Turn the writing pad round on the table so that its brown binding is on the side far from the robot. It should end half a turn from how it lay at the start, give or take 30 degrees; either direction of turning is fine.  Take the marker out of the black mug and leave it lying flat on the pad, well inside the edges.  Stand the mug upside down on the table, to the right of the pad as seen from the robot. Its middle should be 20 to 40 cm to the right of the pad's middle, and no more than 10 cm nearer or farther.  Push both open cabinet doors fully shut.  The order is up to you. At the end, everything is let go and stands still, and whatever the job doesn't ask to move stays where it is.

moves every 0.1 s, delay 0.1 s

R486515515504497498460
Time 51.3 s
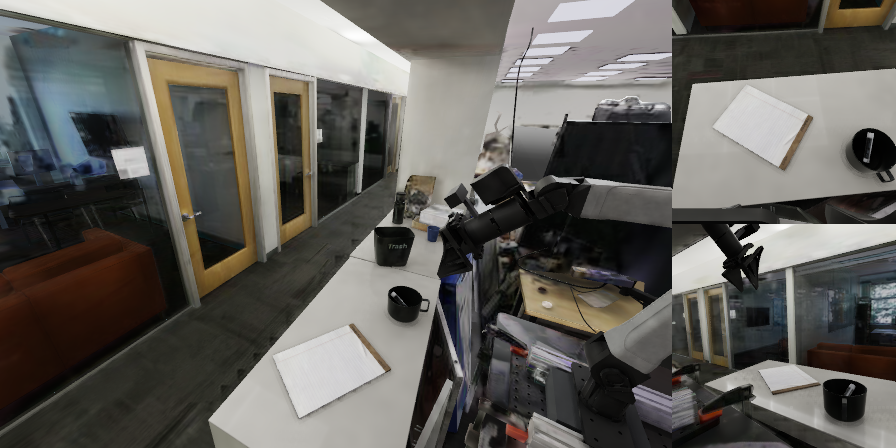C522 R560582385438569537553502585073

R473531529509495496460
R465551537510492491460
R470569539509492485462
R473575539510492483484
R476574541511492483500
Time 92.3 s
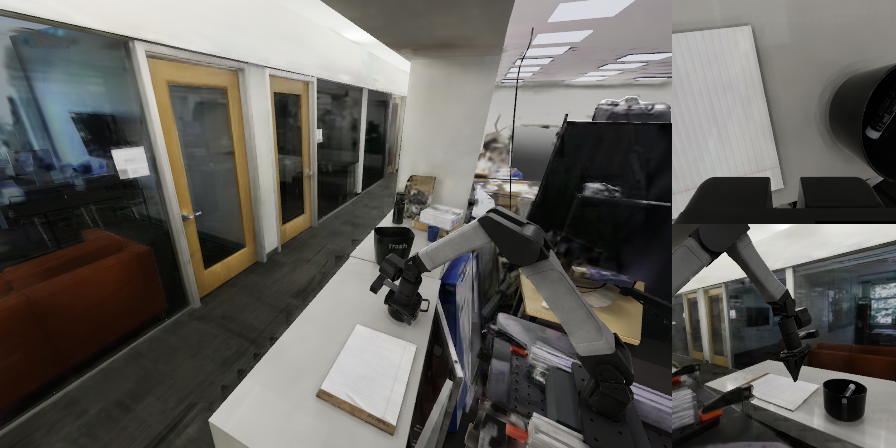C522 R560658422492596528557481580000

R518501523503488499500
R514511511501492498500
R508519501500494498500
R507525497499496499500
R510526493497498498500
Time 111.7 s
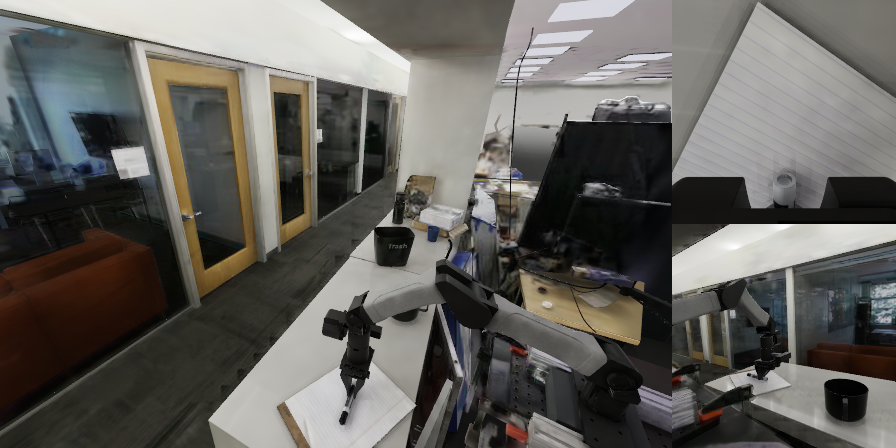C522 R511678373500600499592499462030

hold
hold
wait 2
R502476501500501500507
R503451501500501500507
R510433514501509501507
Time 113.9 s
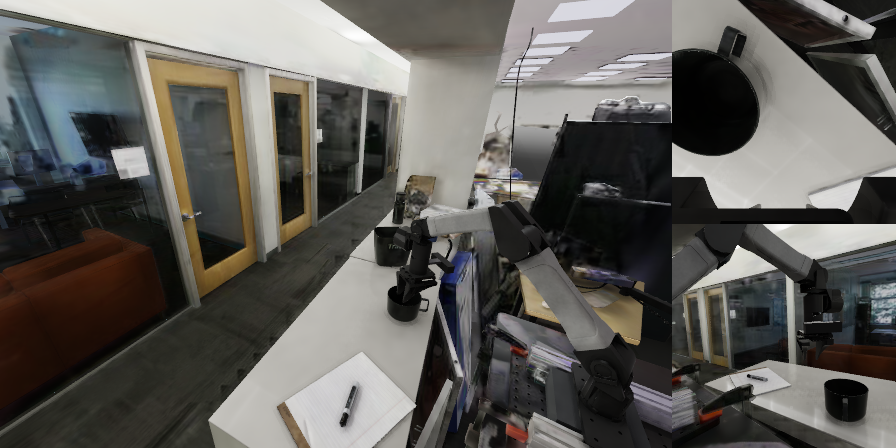C522 R558640437498600502517502401038

R550503555498520499500
R550503554498521499500
R533501536500514500500
R516499518501508500500
R505498503500503499500
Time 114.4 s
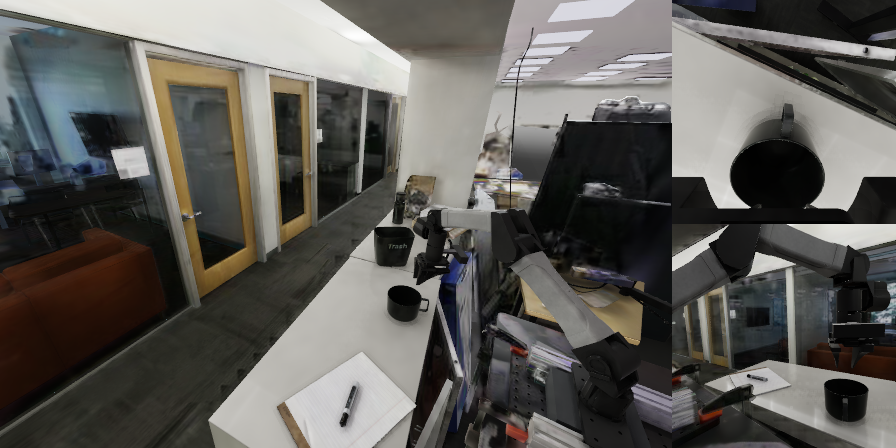C522 R575641456499600501493501400039

R499498499
R499500497
R500501496
R500501497
R500501498
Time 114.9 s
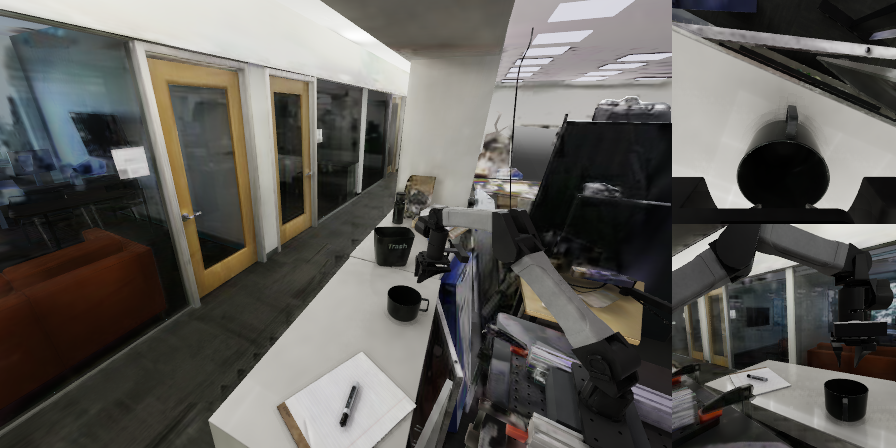C522 R575641456499600501493501400039

hold
hold
hold
hold
hold
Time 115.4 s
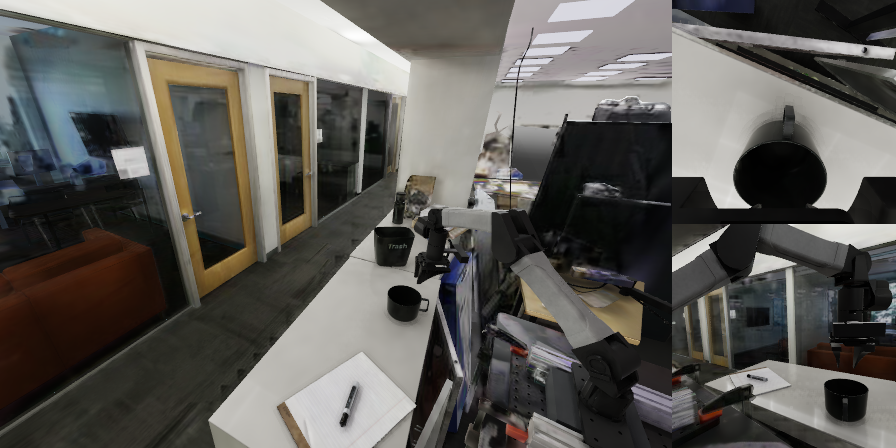C522 R575641456500600500493500400039

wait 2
R513508498500503500500
R525516496500505500500
R525514492498505500500
R532506495500507500500
R535499504504508502500
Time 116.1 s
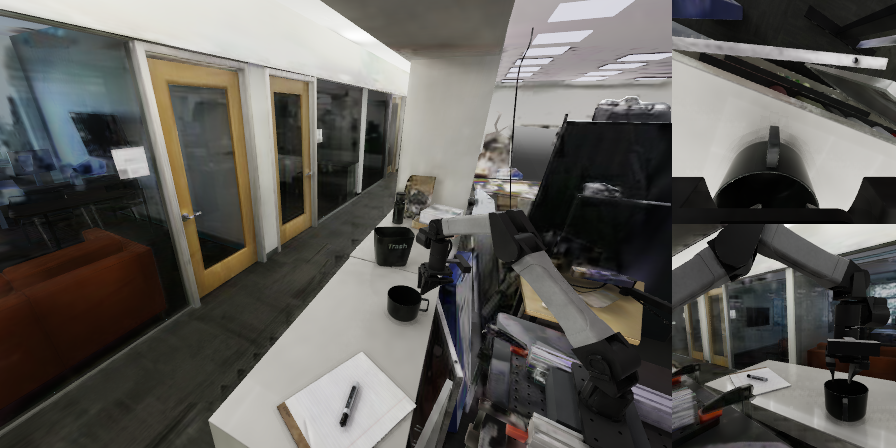C522 R580651452501600496490496401039

R528493503504507502500
R522501502503505501500
R513506503503503502500
R509508502503503502500
R509503501502503501500
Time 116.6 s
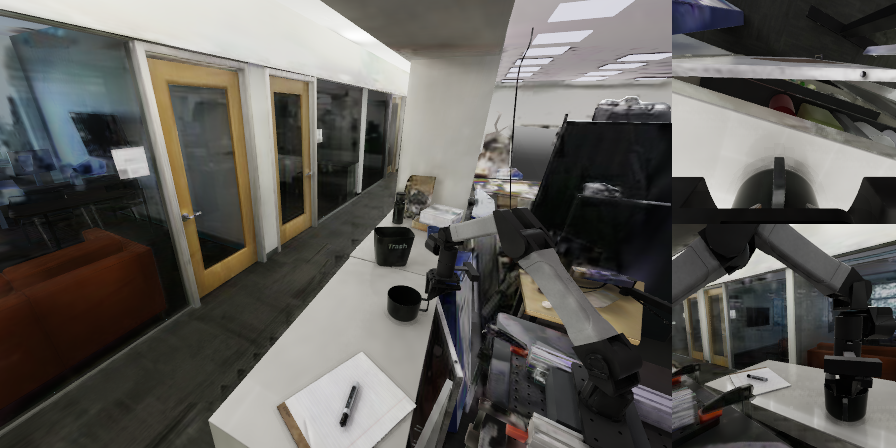C522 R586657452500600499485499401039

R509505500
R508507501
R508510501
R509513498
R509516496
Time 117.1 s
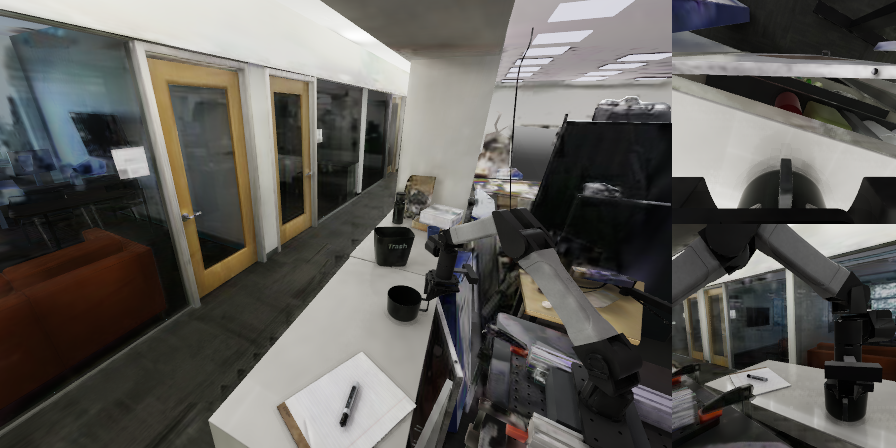C522 R585658454499600502484502401039

R510518494497502500500
R510519493497502500500
R509518494497502500500
R509515494497502500500
R509512495
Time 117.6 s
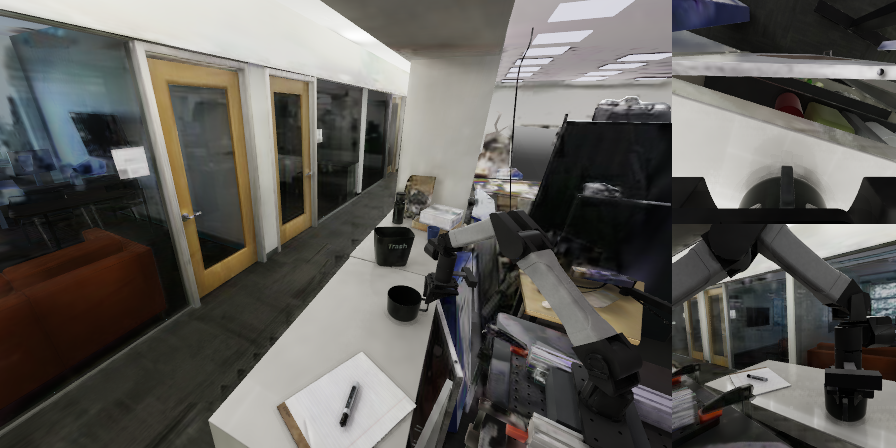C522 R585663453500600501484501401039

R509508496
R508506497
R508506497
R508506497
R508506497
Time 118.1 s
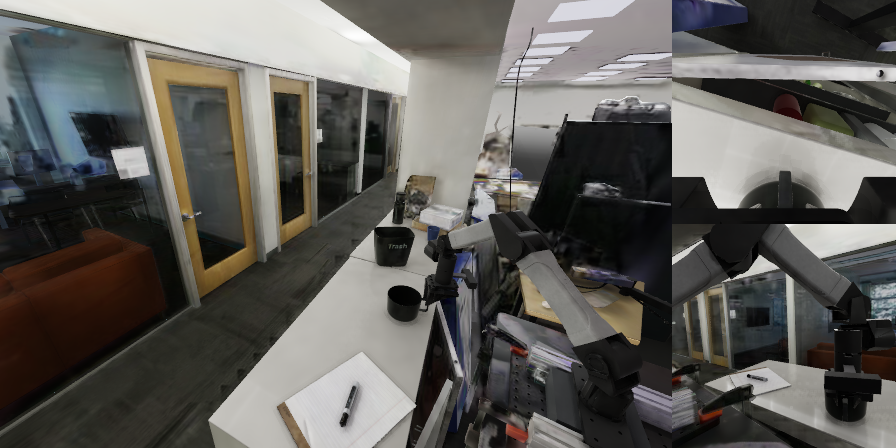C522 R586664453500600500484500401039

R506504498
R502502499
hold
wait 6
R499500499500499500495
R499500499500499500495
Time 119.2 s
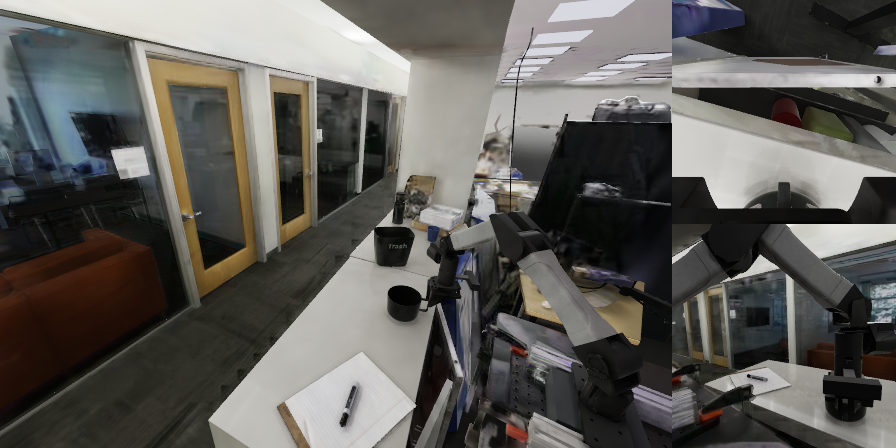C522 R588665453500600499482500402037

R499500499500499500495
R499499500500499500495
R499499500500499500495
R499499500500499500495
R499499500500500500495
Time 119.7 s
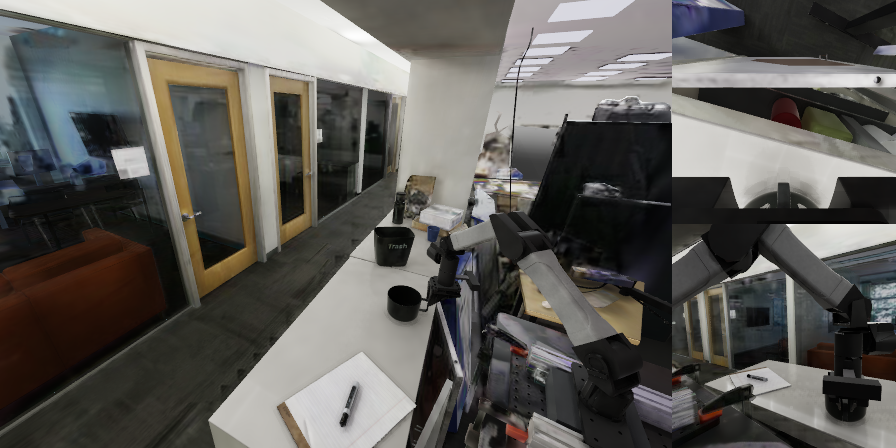C522 R588665453500600499482499402026

R500499500500500500495
R500499500500500500495
R500499500500500500495
R500499500500500500495
R500499500500500500495
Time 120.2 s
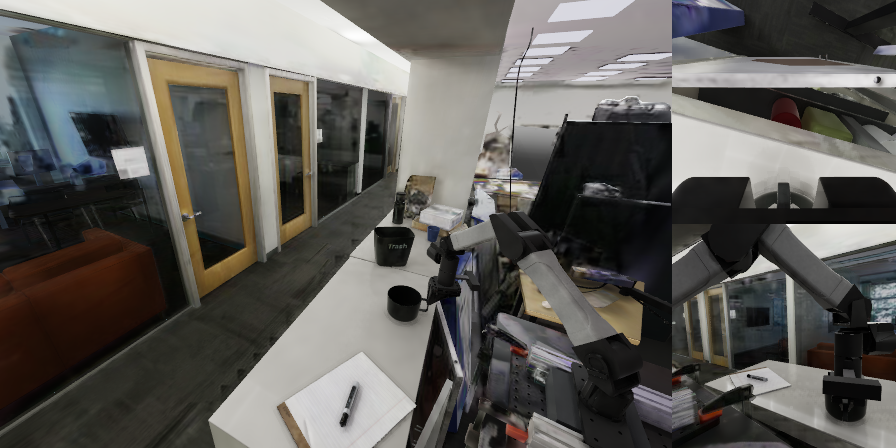C522 R588665453500600499482499402012

R500499500500500500495
R500500500501500500495
R500500500501500500495
R500500500500500500495
R493482501500498500509
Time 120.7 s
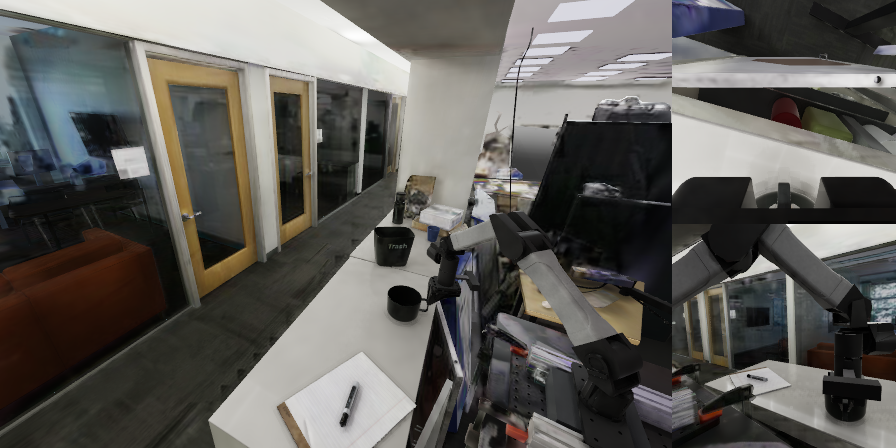C522 R588665453500600499482499402011

R485464502500496500500
R476448507502495500500
R465437518507494502500
R457433521509492503500
R457435519508492503500
